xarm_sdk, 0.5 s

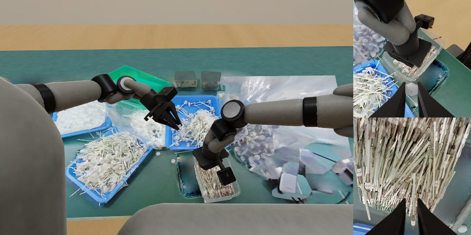R 375 -50 49, -1 -2 -100, -40 92 -1, 14. L 427 60 213, -41 -71 -57, -81 57 -13, 14. Base. Camera 64 61 621, 70 0 -72, 0 -100 0
right.set_servo_cartesian([374.7, -49.7, 48.6, -179.4, -0.8, -156.7])
right.set_gripper_position(129)
left.set_servo_cartesian([426.9, 59.6, 213.0, -167.4, -54.3, -135.6])
left.set_gripper_position(128)
base.move(0.0, 0.0, 0.0)

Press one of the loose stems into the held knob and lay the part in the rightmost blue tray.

right.set_servo_cartesian([373.5, -46.8, 39.6, -180.1, -0.4, -157.0])
right.set_gripper_position(127)
left.set_servo_cartesian([426.8, 59.5, 212.9, -167.6, -54.3, -135.3])
left.set_gripper_position(79)
base.move(0.0, 0.0, -0.1)
